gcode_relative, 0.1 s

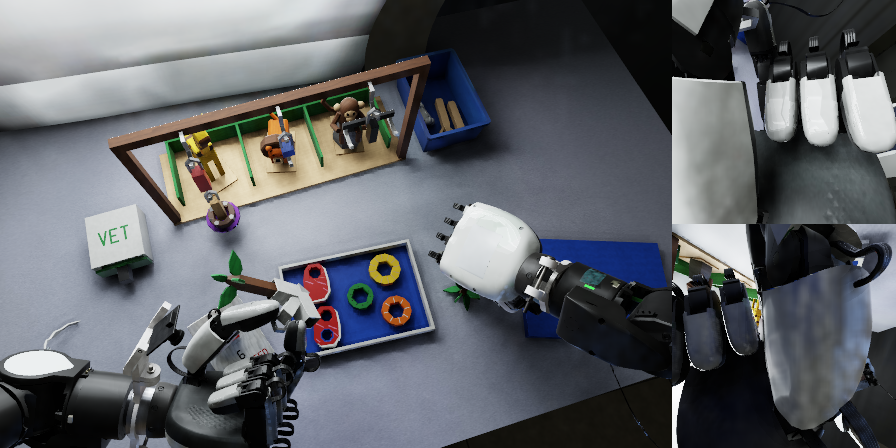R 354 -191 35, 1 -1 -100, -81 -59 0, 18, tips 23 95 79, 27 54 85, 23 74 8, 41 72 -2, 58 70 -13. L 317 59 190, 69 -72 -1, -70 -67 -24, 13, tips 35 -91 68, 36 -56 75, 15 -76 6, 30 -74 -6, 46 -72 -18. Camera 225 27 636, 36 -7 -93, -20 -98 0

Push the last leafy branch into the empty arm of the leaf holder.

T1 G91 G1 X0.1 Y0.7 Z-2.2 A0.0 B0.0 C0.0 S24.4
T2 G91 G1 X0.0 Y0.0 Z0.0 A0.0 B0.0 C0.0 S0.0
